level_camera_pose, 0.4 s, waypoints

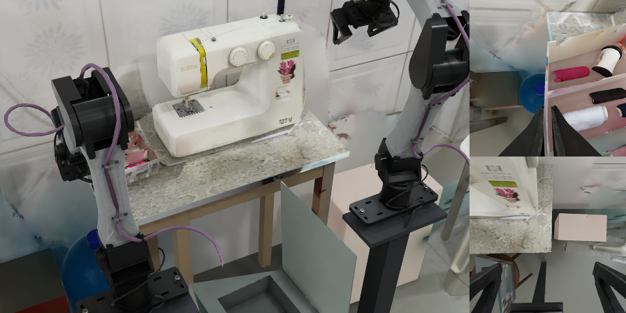R 273 589 1229, -21 89 42, 90 0 43, 90. L -348 832 1060, -19 71 68, 92 -11 38, 7. Camera 903, 0 61 80, 100 0 0
R568647557479589542590500543090 L413708515481571568592489538007

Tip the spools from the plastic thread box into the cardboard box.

L413705516481568571592488537000
